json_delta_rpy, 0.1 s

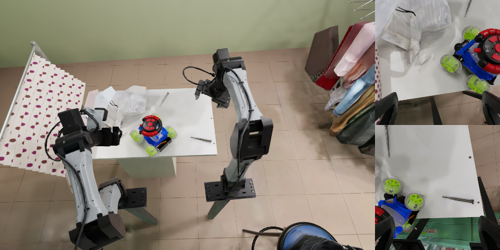R 321 -161 211, 16 29 -94, -32 -89 -33, 94. L 208 238 209, 58 -18 -80, -16 -98 11, 94. Camera -196 -41 941, 49 -3 -87, -8 -100 -1

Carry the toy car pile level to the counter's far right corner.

{"right": {"position": {"x": -0.5, "y": 6.8, "z": -5.8}, "rotation": {"roll": 0.7, "pitch": 1.5, "yaw": -0.7}, "grip": 0.95}, "left": {"position": {"x": -2.3, "y": -2.4, "z": -7.8}, "rotation": {"roll": -0.2, "pitch": -0.3, "yaw": -0.7}}}
